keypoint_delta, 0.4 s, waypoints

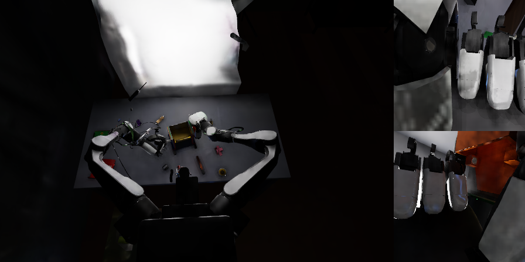R -1 1131 622, -54 83 -16, 30 1 -95, 62, tips 37 118 72, 41 30 80, 24 76 9, 40 74 -4, 55 73 -17. L -175 1150 573, 42 71 57, 47 36 -80, 0, tips 34 -83 67, 32 -56 70, 19 -71 12, 33 -72 -1, 47 -71 -13. Camera 1194, 1 88 48, 100 -1 0

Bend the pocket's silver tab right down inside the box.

R498501500512499457486497539t500500500m500500500 L504500501504500499504500499i500500500
